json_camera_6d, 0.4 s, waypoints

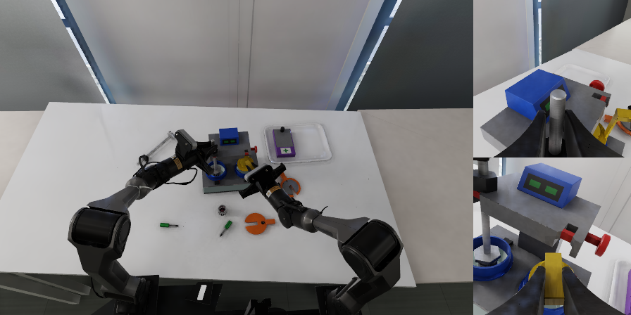R 51 34 928, -44 -54 72, 83 -55 11, 14. L -76 -37 905, 75 -42 52, 65 64 -41, 17. Camera 960, 1 -55 -84
{"right": {"position": [0.051, 0.034, 0.928], "rotation": [-0.335, -0.644, -0.688, 0.831, -0.546, 0.106], "gripper": 0.014}, "left": {"position": [-0.076, -0.037, 0.905], "rotation": [0.160, -0.642, -0.750, 0.647, 0.642, -0.412], "gripper": 0.017}}

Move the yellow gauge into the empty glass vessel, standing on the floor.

{"right": {"position": [0.051, 0.034, 0.928], "rotation": [-0.334, -0.644, -0.688, 0.832, -0.545, 0.106], "gripper": 0.000}, "left": {"position": [-0.081, -0.034, 0.900], "rotation": [0.160, -0.641, -0.751, 0.647, 0.642, -0.411], "gripper": 0.030}}
